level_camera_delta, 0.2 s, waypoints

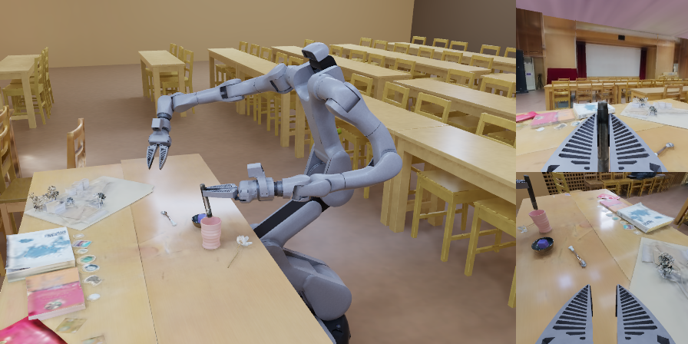R -463 720 2054, -6 67 -74, -100 0 8, 42. L -181 656 1592, -100 5 -1, -1 -1 100, 17. Base. Camera 872, 0 34 94, 100 0 0

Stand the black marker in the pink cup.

R500500500500500500501 L500500500500500500483 B500500500
